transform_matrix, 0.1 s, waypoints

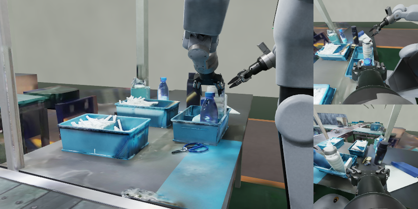R 299 -349 170, 79 19 -58, 25 -97 3, 102. L 299 8 184, 8 -77 -64, -100 -10 -1, 62. Camera 52 1022 352, 41 -89 -20, -91 -41 0
right matrix: 0.552 0.255 0.794 0.299 0.170 -0.967 0.192 -0.349 0.816 0.029 -0.577 0.170; gripper: 0.102
left matrix: 0.054 -0.995 0.080 0.299 -0.636 -0.096 -0.766 0.008 0.770 -0.009 -0.638 0.184; gripper: 0.062

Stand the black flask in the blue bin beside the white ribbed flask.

left matrix: 0.061 -0.995 0.083 0.297 -0.636 -0.103 -0.765 0.029 0.769 -0.006 -0.639 0.200
